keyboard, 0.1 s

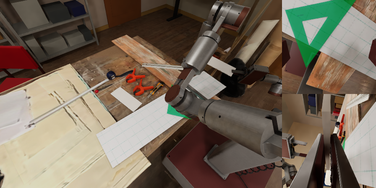R 611 603 648, -97 -4 23, 0 98 19, 4. L 259 489 511, 0 100 0, 42 0 91, 84. Camera 725, 0 79 61, 100 0 0

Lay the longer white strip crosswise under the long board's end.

R> a1 r1 x4
